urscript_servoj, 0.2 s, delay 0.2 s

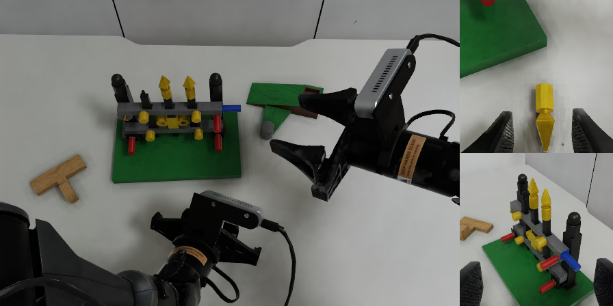R joints 7 83 -31 -73 -53 39, 299 -94 235, 48 83 -29, 87 -50 0, 69. L joints -71 117 -38 -63 -44 15, 244 5 46, 72 -26 -64, -33 -94 0, 35. Camera 11 -14 700, 47 0 -89, 1 -100 0
servoj([0.1184, 1.4565, -0.5398, -1.2686, -0.9221, 0.6869]) # right
rq_move(78) # right
servoj([-1.2410, 2.0492, -0.6613, -1.0926, -0.7643, 0.2667]) # left
rq_move(165) # left

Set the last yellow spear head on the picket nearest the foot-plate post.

rq_move(76) # right
servoj([-1.1688, 2.1431, -0.7416, -0.9979, -0.7537, 0.2325]) # left
rq_move(169) # left
